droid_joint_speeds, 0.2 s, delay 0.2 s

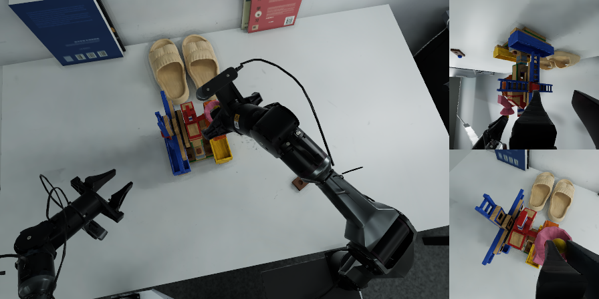R joints 34 102 -109 -4 60 9, 399 -32 299, 56 29 -77, 46 -89 0, 19. L joints 22 74 -40 -72 58 -72, 309 230 191, 59 -63 -50, 74 68 1, 47. Camera 118 13 930, 29 -6 -96, -19 -98 0

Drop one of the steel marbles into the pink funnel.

[0.00, 0.00, 0.00, 0.00, 0.00, 0.00, 0.93, 0.00, 0.00, 0.00, 0.00, 0.00, 0.00, 0.52]
